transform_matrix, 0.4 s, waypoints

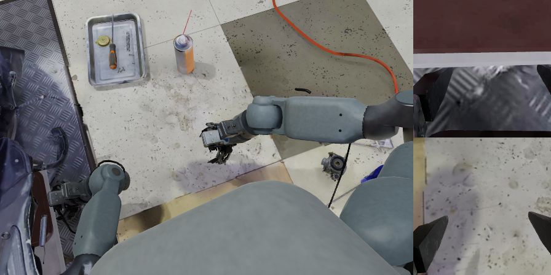R 395 -142 113, 19 48 -86, 98 -13 14, 85. L 453 368 29, 20 72 -66, 98 -18 11, 85. Camera 77 1 1209, 30 -14 -94, -42 -91 0
right matrix: 0.045 0.981 0.189 0.395 0.866 -0.133 0.482 -0.142 0.498 0.143 -0.856 0.113; gripper: 0.085
left matrix: 0.040 0.978 0.205 0.453 0.668 -0.178 0.723 0.368 0.743 0.108 -0.660 0.029; gripper: 0.085

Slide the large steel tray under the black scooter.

left matrix: 0.035 0.978 0.206 0.453 0.666 -0.177 0.725 0.352 0.745 0.112 -0.657 0.037
